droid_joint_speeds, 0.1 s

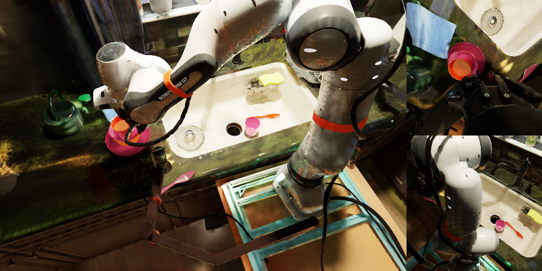R joints 43 15 22 -116 -11 136 -64, 276 547 129, 7 7 -100, -71 -69 -10, 35. Camera -244 431 825, 52 -13 -84, -25 -97 0

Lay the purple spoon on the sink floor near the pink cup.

[-0.01, -0.11, 0.05, -0.22, 0.09, 0.09, 0.08, 0.61]
